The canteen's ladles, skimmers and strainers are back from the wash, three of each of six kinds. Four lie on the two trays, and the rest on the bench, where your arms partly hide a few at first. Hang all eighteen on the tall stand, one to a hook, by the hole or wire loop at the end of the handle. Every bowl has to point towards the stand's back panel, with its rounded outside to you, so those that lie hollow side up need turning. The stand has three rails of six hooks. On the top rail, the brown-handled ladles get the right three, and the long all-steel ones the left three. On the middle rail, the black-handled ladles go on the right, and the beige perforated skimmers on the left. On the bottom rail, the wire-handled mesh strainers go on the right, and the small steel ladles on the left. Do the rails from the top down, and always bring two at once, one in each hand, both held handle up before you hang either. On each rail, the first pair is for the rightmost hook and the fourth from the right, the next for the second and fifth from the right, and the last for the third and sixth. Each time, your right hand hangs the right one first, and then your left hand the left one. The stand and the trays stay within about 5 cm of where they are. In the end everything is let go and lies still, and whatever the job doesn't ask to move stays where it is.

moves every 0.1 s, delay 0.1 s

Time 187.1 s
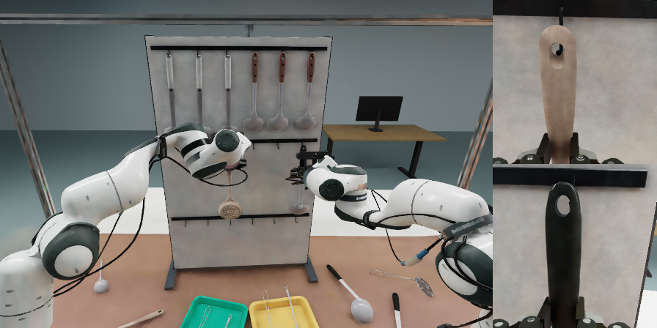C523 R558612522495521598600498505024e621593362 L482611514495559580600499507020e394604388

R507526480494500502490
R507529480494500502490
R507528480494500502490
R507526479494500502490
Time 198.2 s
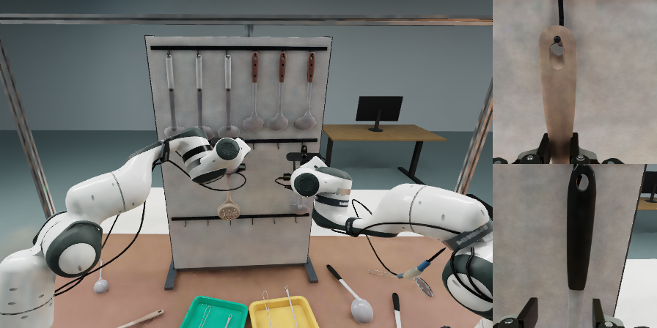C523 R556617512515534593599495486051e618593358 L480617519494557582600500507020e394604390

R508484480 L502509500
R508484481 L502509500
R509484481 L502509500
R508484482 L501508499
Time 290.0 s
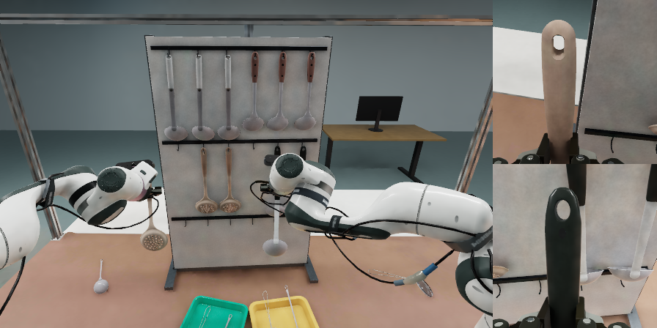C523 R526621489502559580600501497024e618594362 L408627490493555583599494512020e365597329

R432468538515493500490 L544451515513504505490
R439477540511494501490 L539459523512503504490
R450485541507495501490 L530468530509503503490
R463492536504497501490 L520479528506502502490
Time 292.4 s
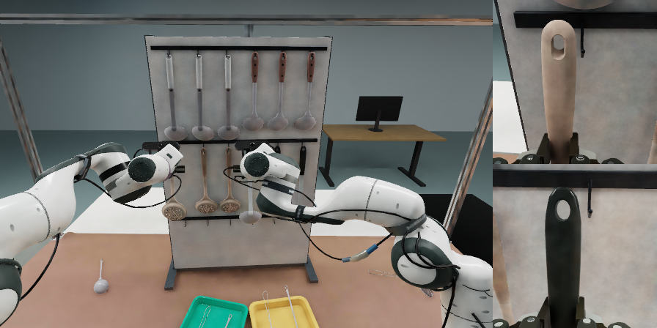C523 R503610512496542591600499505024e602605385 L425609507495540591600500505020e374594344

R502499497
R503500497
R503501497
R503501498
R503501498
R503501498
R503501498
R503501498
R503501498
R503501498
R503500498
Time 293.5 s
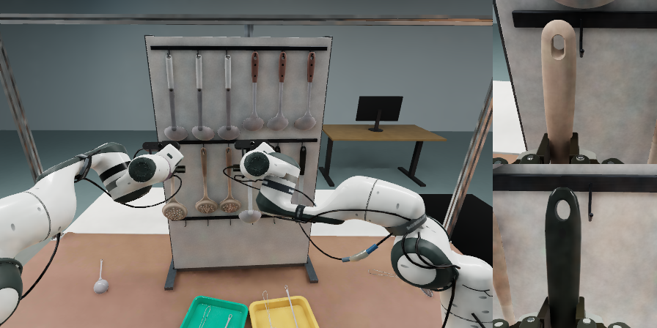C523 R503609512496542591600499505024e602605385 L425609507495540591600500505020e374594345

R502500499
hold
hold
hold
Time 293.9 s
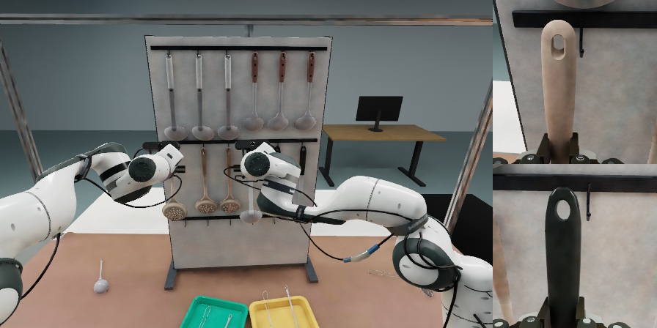C523 R503609511496542591600498505024e603605384 L425609507495540591600500505020e374594345

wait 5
R503501502
R507502503
R510503505
R511503505
R508502504
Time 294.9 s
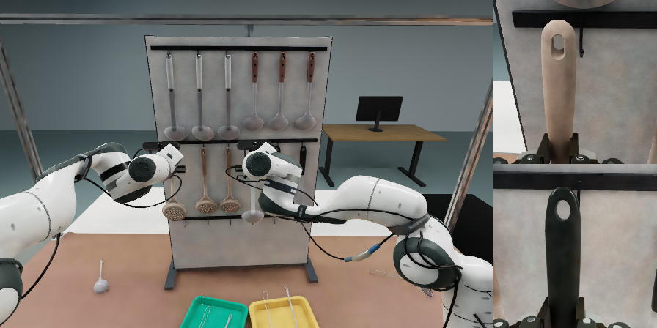C523 R506610513497542591600498504024e604604384 L425609507495540591600500505020e374594345

R505503504
R502503504
R500504506
R498504507
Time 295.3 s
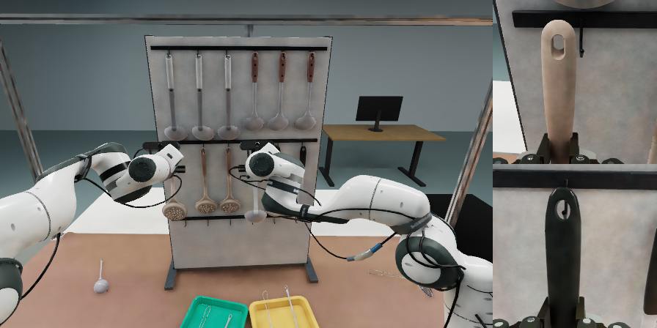C523 R509611515498542591600498503024e605604384 L425609507495540591600500505020e374594345

R497503505
R496502504
R494502502499497502490
R494502502499497502490
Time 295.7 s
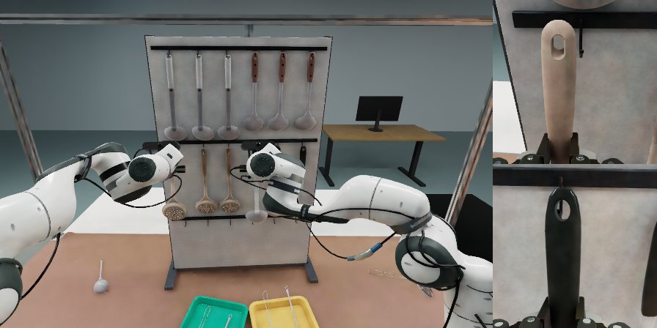C523 R509611515498542591600498503024e605604384 L425609507496540591600500505020e374594345

R494502502
R495502502
R496502501
R497501501
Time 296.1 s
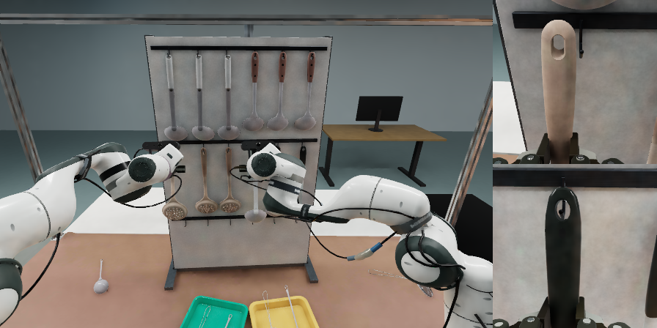C523 R508611516496542591600499505024e605604385 L425609507495540591600500505020e374594345

R498501501
hold
hold
hold
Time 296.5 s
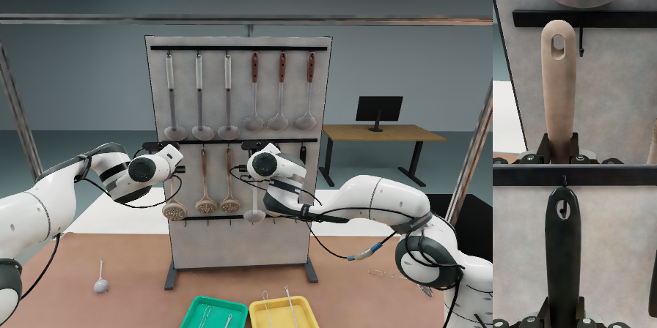C523 R508611516495542590600500505024e605604385 L425609507495540591600500505020e374594345

R499501503 L501500500
R499502505501500499490 L503501501
R498503507 L505501502
R497504508 L506502503
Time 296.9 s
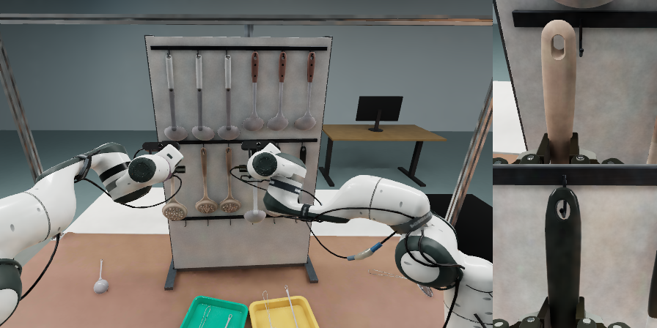C523 R508612516495542590600500506024e605604385 L426609507496540592600500505020e374594344

R497504509 L507502504499499499490
R497503510502500500490 L508503505
R497503511 L508503506
R497503512 L508504507498499499490
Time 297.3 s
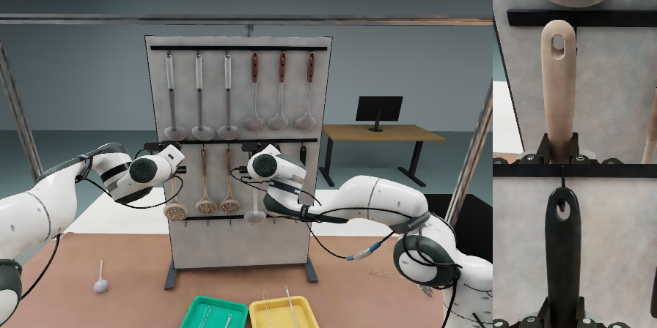C523 R508614518495543590600500506024e605604386 L427610506496540592600500504020e374594344

R496504513 L507504509
R496504514 L507504511
R496502513 L507504513497498499490
R496501512 L507505514497499499490
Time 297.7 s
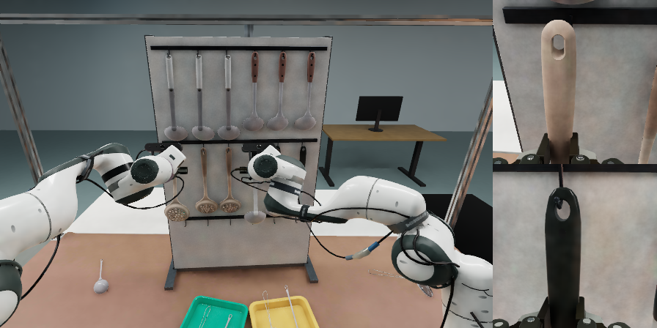C523 R508615520494543590600500506024e605605387 L428610506496540591600500505020e375594345

R496502510 L507504516
R496504509 L507504517
R496504508 L506504517
R496506507 L506503517
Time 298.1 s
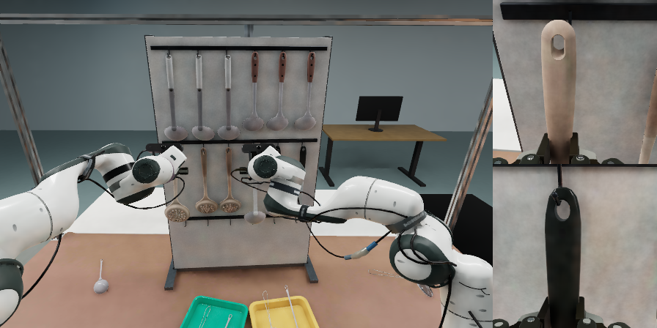C523 R508616521494543590600500507024e604606387 L428611507495541591600500505020e375594345

R496509507 L505503517
R496510506 L505502517
R497510506 L505501516
R497510505 L505500515
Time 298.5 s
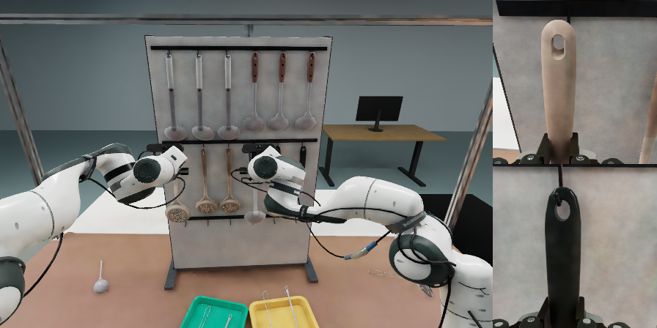C523 R508616521494542590600499507024e604606388 L428612507496542591600500505020e375593346

R497510505 L505500515
R497510504 L504500514
R497510504 L504501513
R497510503 L503501510
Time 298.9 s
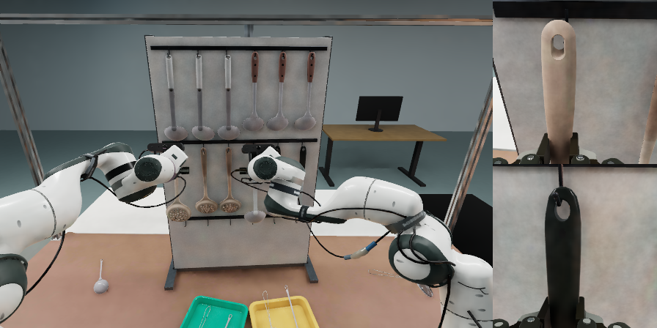C523 R508616522494541591600499507024e604606388 L429612510496542590600499505020e375593349

R497509502 L502500506
R497509500
R498508500 L499498498
R498509500 L498498496
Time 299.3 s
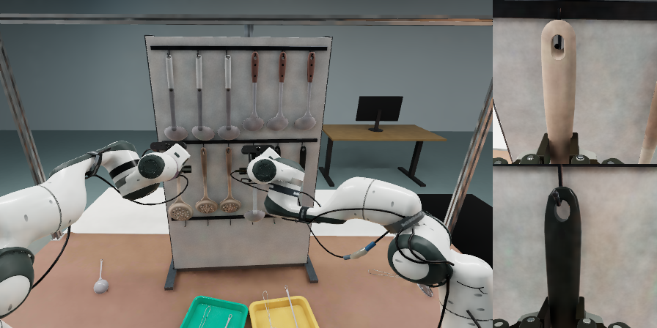C523 R508616523495540592600499506024e604606388 L430612512496543590600499505020e375593352

R498508500 L498499496
R498508500 L497500496
R498508500 L497500496
R498508500 L497500496
R498508500 L497500496
R498508500 L498500496
R498508500 L498500496
R498508500 L498501496
R498508500 L498501497
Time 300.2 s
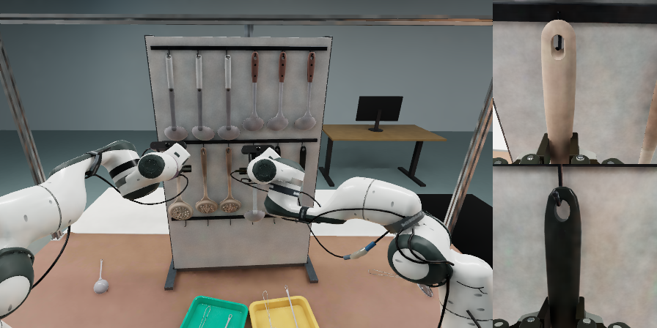C523 R508616523495540592600499506024e604606388 L430612512496543590600499505020e375593351

R498508500 L498502497
R498508500 L499501499
R498508500
R498508500
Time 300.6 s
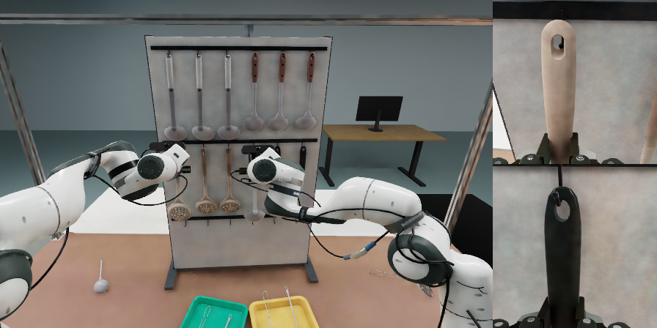C523 R508616523495540592600499506024e604606388 L429612511495543590600499506020e375593350

R498508500
R498508500
R498508500499501500527 L501501503
R498508500499501500527 L501502505
R498507496499501500527 L501503507
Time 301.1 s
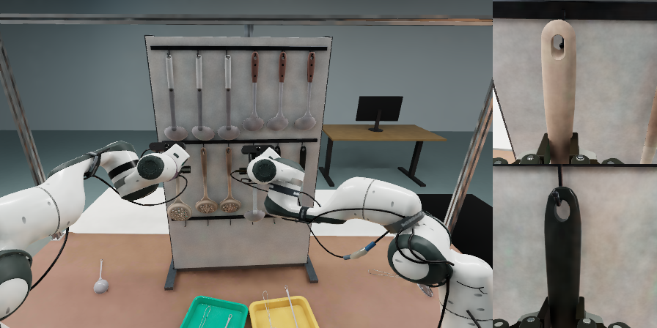C523 R508617523495540592600499506031e604606388 L429612511495543590600499506020e375593350

R498503492499501500520 L501504509
R500493488500501500508 L502506511
R502485485 L504507513
R505482483 L504509515
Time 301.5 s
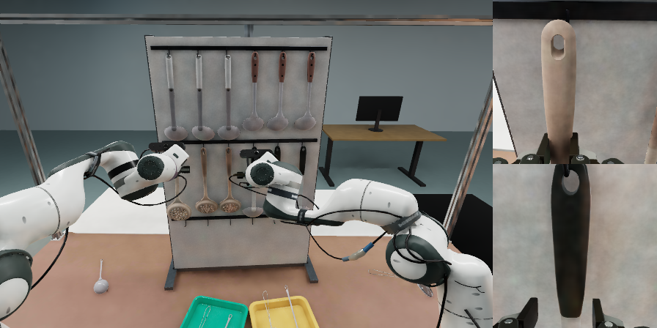C523 R506621522494542591600500507051e603607389 L428612511494542591600500506020e375593350

R507481482 L504511518
R509480480 L504511520
R511481479 L505512521
R512482477 L506512520
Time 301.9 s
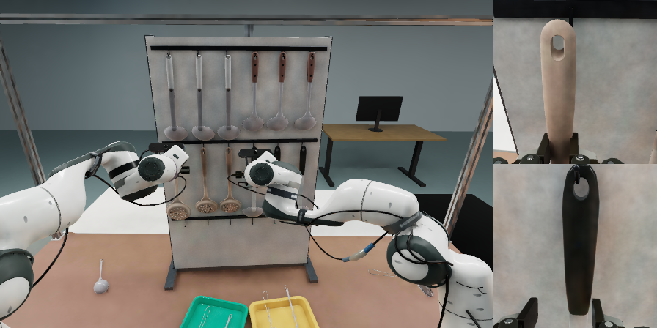C523 R505619520493541591600500507051e603606388 L427613512493542591600500508020e376593351

R512482477 L508512519
R512483476 L509513518499502499490
R512483476 L511515516499503499490
R513484477 L512516514499503499490
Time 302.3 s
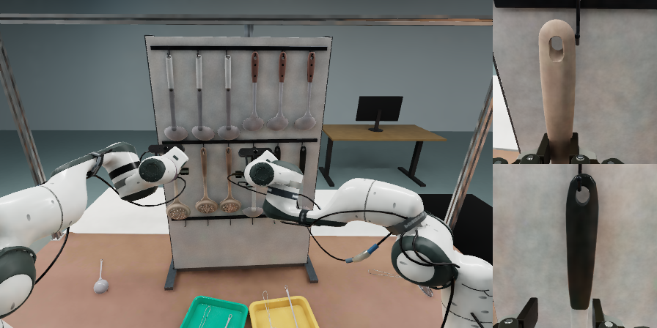C523 R505617516493540591600500507051e604604385 L426616514492542590600501509020e376593352

R513484477 L512515513499503499490
R513485477 L511511511500503498490
R512485476 L510508510500503498490
R512486476 L509505509500503498490
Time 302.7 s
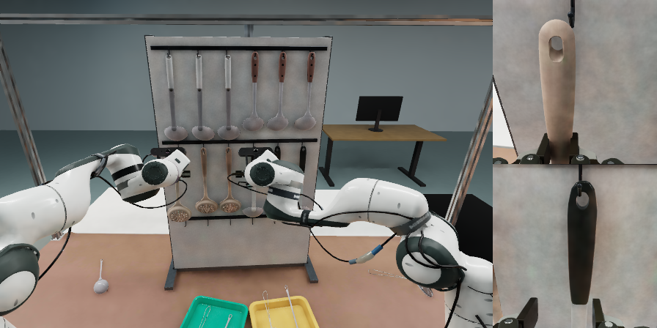C523 R505615513494540591600499507051e605603383 L427619515492543590600501509020e376593354

R512486477 L509503509500503499490
R512487479 L509503509500503499490
R512487480 L509503509500503499490
R512488479 L508503509500503499490
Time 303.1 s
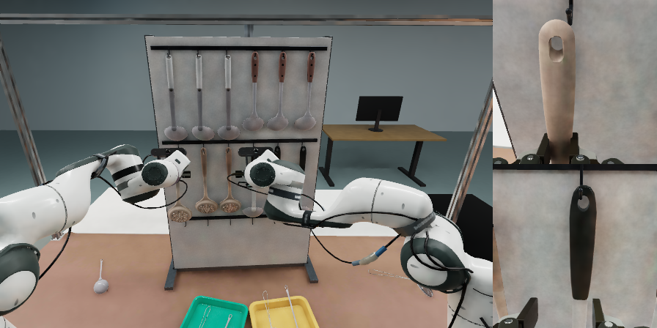C523 R505614510494540592600499507051e606602381 L428619515493543590600500508020e376593354

R512488480 L506502508
R512489482 L504499506
R512490484 L502497504
R511491486 L501496502
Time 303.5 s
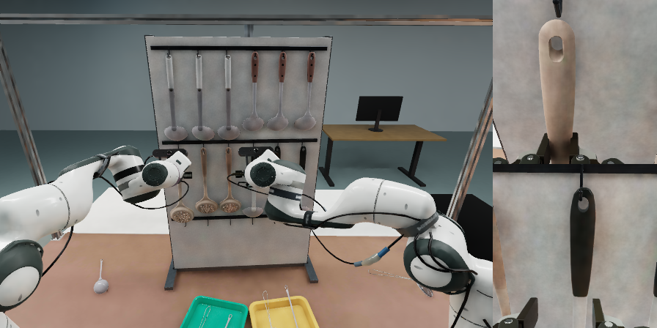C523 R506613509494540592600499507051e607601380 L429621517495543590600499506020e376593356

R511492487 L500497500
R511491488 L500498499
R511491488 L499498498
R509491488 L499498498
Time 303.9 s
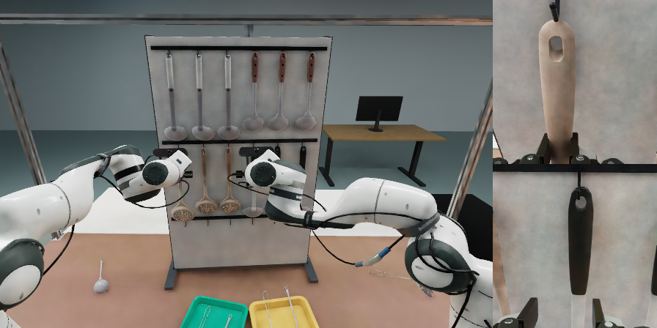C523 R507613508495540591600500506051e607601379 L429620517495543590600499506020e376593357

R507494491 L499498498
R504498495 L499498498
L499498498
R499502502 L499498498
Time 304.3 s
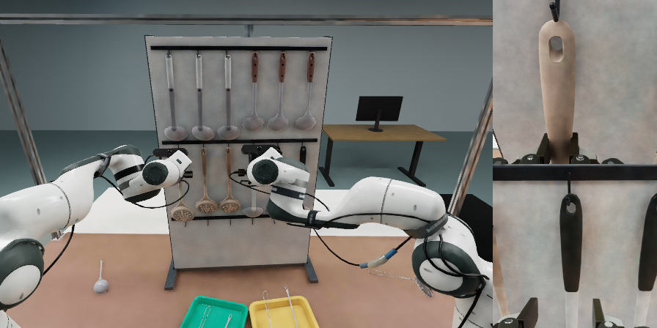C523 R509610504496541591600500505051e609599376 L429620517495543590600499506020e376593357

R498502504 L499498498
R498500504 L499498498
R498500504 L499498498
R498500504 L499498498
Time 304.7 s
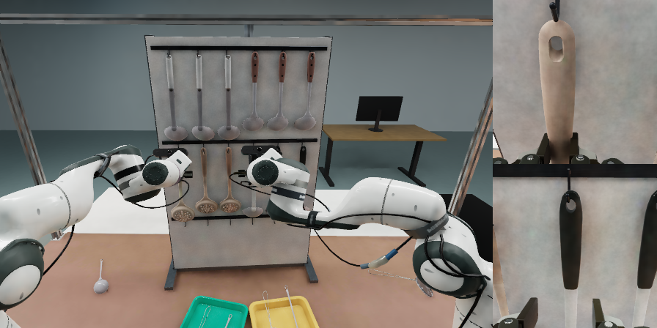C523 R509611504496541591600499505051e609599376 L429620517495543590600499506020e376593357

R498499504 L499498498
R498499504 L499498498
R498499503 L499498498
R497499503 L499498498
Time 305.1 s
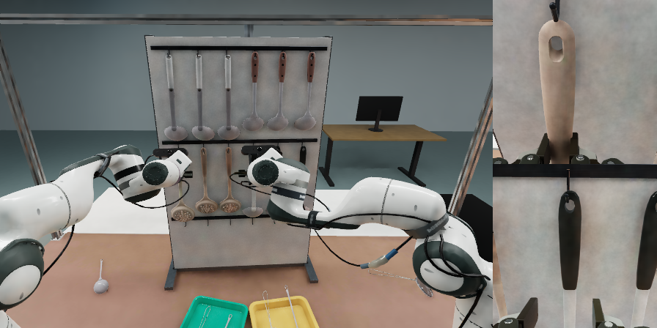C523 R509611505496541591600499505051e609599376 L429620517495543590600499506020e376593357

R497499503 L499498498
R497499502 L499498498
R497499502 L499498498
R497499501 L499498498
R498499500 L499498498
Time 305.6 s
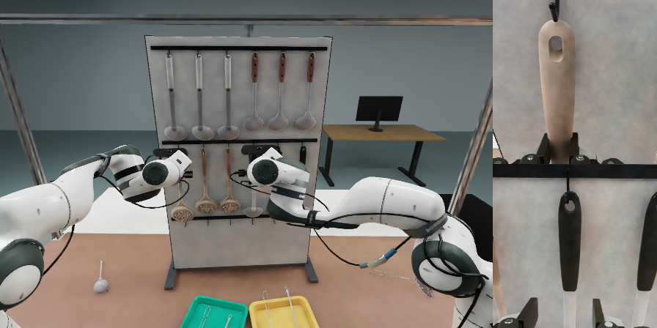C523 R509611505496541591600499505051e609600377 L429620517495543590600499505020e376593357

R498500500 L500498498
L500498499
R498500499 L500498499
L500498495
L500498491
L501498488
